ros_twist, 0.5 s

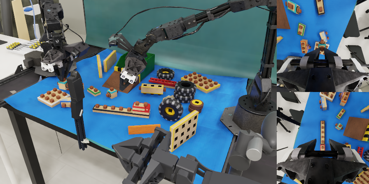R -139 -31 132, -15 47 -87, 95 32 0, 47. L -197 209 122, -1 -1 -100, -99 -13 1, 13. Camera -777 -448 546, 75 42 -51, 49 -87 0

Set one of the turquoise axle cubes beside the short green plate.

right_twist: {linear: {x: 0.000, y: 0.000, z: 0.000}, angular: {x: 0.00, y: 0.00, z: 0.00}}
right_gripper: {position: 0.048}
left_twist: {linear: {x: 0.244, y: 0.064, z: -0.004}, angular: {x: 0.01, y: 0.01, z: 1.41}}
left_gripper: {position: 0.000}
